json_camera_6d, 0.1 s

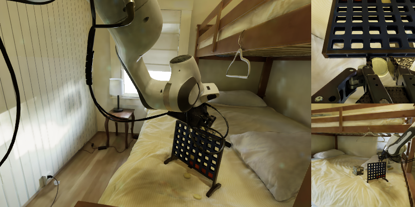R 212 103 667, 41 69 60, -64 -25 72, 30. Camera 640, 4 -96 -28
{"arm": {"position": [0.212, 0.103, 0.667], "rotation": [-0.650, 0.679, -0.342, -0.643, -0.251, 0.724], "gripper": 0.030}}

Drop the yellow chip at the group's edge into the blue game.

{"arm": {"position": [0.214, 0.102, 0.668], "rotation": [-0.643, 0.681, -0.350, -0.649, -0.244, 0.720], "gripper": 0.000}}
